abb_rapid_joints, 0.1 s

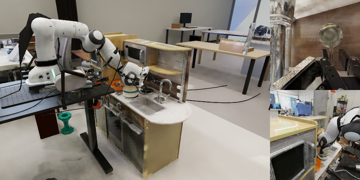R joints 7 97 -32 -65 32 211 20, 784 -262 185, 77 -44 -46, 49 87 -1, 26. Camera -154 -1280 718, 50 77 -40, 84 -55 0
MoveAbsJ [6.8,97.2,-32.5,-64.6,31.8,210.7,20.2], vmax, fine, tool0;
g_MoveTo 26.2;

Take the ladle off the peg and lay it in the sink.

MoveAbsJ [6.6,96.8,-32.2,-64.9,31.4,210.8,20.6], vmax, fine, tool0;
